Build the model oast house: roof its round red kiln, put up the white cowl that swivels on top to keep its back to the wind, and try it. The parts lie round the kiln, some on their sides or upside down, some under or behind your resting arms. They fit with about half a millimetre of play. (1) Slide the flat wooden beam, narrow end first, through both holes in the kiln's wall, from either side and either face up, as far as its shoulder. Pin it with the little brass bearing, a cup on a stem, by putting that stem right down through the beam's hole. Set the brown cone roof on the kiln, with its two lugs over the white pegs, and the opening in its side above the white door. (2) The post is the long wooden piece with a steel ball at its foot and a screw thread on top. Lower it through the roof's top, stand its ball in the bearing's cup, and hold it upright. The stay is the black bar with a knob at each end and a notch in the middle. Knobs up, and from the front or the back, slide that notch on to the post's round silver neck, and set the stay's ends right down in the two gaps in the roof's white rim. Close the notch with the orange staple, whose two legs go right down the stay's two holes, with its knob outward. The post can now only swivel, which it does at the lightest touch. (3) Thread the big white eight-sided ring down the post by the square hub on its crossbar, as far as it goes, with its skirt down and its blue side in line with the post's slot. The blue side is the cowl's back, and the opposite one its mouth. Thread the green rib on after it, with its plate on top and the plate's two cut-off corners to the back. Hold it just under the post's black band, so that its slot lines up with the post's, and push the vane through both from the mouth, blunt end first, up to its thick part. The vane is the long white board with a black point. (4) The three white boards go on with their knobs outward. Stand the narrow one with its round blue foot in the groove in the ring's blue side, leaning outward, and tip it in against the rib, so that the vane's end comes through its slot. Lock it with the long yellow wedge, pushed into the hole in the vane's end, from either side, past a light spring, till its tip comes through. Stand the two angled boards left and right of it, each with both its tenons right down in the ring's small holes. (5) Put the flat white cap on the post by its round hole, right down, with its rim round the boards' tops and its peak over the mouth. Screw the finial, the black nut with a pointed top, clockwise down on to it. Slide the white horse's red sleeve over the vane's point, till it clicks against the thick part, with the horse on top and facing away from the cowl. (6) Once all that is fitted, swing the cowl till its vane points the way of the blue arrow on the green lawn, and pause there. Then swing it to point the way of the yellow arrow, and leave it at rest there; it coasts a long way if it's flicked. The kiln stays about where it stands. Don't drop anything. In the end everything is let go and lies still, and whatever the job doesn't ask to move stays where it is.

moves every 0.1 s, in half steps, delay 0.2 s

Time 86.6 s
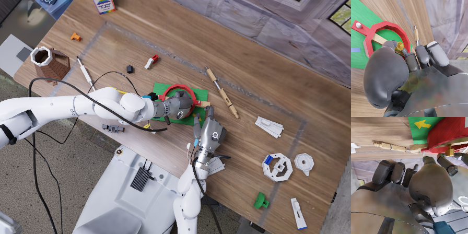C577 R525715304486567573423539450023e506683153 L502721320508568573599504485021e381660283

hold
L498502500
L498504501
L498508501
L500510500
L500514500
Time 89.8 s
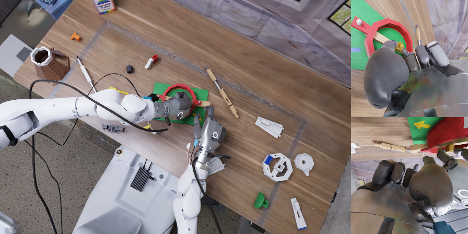C577 R525715304486567573423539450023e506683153 L502724320508567573599504485021e382661282

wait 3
L500500500500500500517
L500500500500500500517
L500500500500500500514
hold
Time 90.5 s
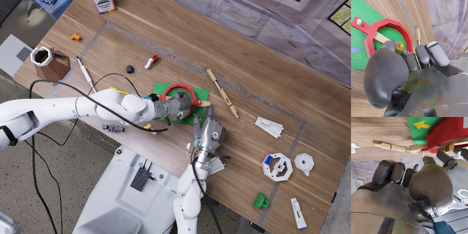C577 R525715304486567573423539450023e506683153 L502724320508567573599504485031e382661282

hold
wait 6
L498486483
L497470469
L472464469497496497500
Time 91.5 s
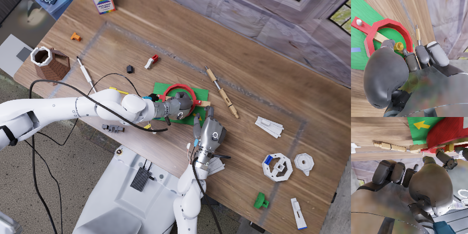C577 R525715304486567573423539450023e506683153 L502724320508567574599504485033e380661282

L445468481495492497500
L450480495497492497500
L449490507497490495500
L439494515493486494500
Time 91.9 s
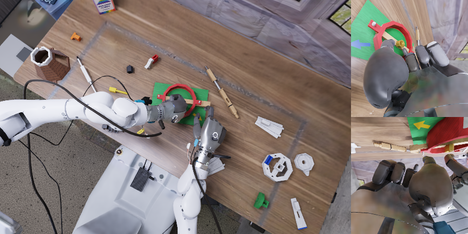C577 R525715304486567573423539450023e506683153 L495717315506569572599502489033e373661281

L423498523493484496500
L451498517497490497500
L451498515497490497500
L441496515493486496500
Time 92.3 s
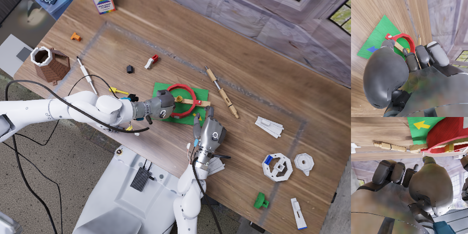C577 R525715304486567573423539450023e506683153 L483716319502572570600499498033e363659279

L425494524495482497500
L451496517498488500500
L452498513496490499510
L441496515493488496510
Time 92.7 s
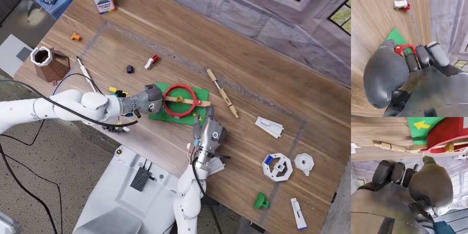C577 R525715304486567573423539450023e506683153 L473715322497574567600497507033e354656277

L424494526495482497505
L451498517498488500500
L452498513498490500507
L441496515495486497507
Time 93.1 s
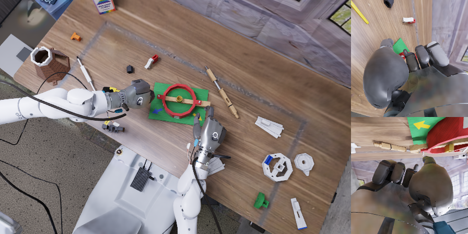C577 R525715304486567573423539450023e506683153 L462714326493576564599495516042e345652274

L425494524496482499500
L451496515498490500500
L454496514498490500507
L441496515496486499507
